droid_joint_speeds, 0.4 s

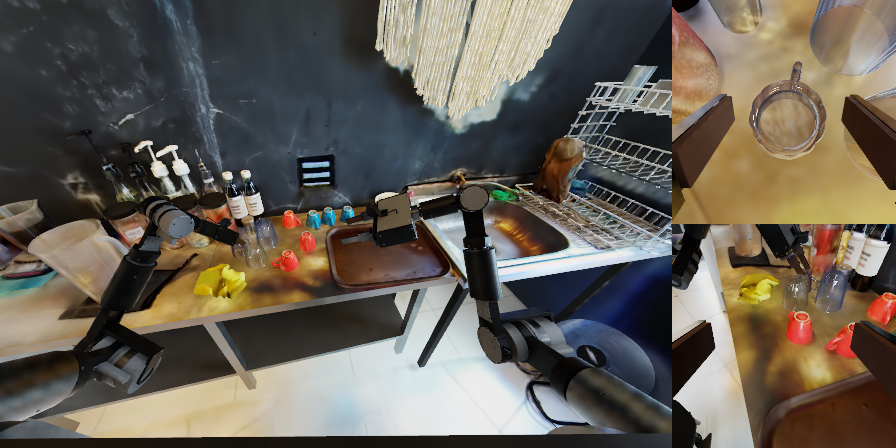R joints 148 -94 -98 -83 64 96 -36, 590 -36 219, 16 89 -42, 98 -18 0, 73. L joints -125 -82 117 -108 -21 99 -11, 725 350 62, 52 -24 -82, -42 -91 0, 61. Torso joints 489. Base. Head 0 38. Camera 129 0 595, 79 0 -61, -1 -100 0

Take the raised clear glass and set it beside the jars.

[0.00, 0.00, 0.00, 0.00, 0.00, 0.00, 0.00, 0.00, -0.13, 0.02, -0.04, -0.17, -0.11, 0.28, -0.08, 0.16, 0.000, 0.000, 0.000, 0.000, 0.00, 0.00]
